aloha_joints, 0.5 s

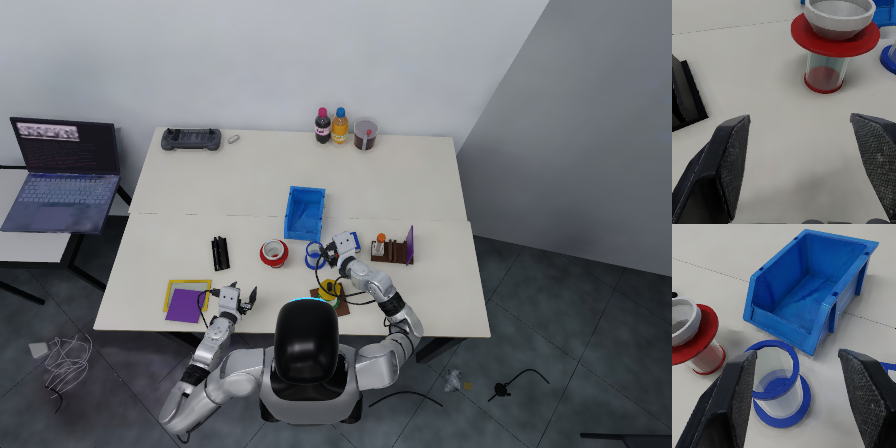R joints -40 -37 19 -18 67 51 -19, 365 -36 138, 73 53 -43, 53 -84 -14, 48. L joints 29 52 5 -37 -47 11 4, 248 206 88, 91 -22 -36, -23 -97 0, 57. Camera -102 -35 1129, 48 -2 -88, 0 -100 2
[0.500, 0.899, 0.089, -0.641, -0.817, 0.199, 0.077, 0.69, -0.696, -0.643, 0.332, -0.315, 1.170, 0.886, -0.326, 0.58]

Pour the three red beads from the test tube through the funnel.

[0.500, 0.899, 0.089, -0.641, -0.817, 0.199, 0.077, 0.70, -0.430, -0.671, 0.156, -0.462, 1.056, 0.767, -0.372, 0.57]
